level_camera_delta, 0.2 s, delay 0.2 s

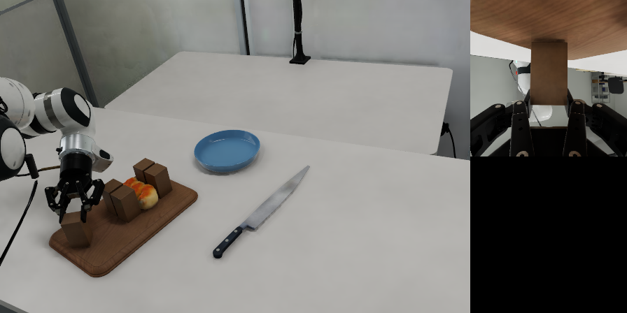R -458 645 766, 10 37 -93, 99 0 11, 46. Camera 738, -7 56 83, 99 12 0

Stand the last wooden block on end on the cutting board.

R497497498499501500460
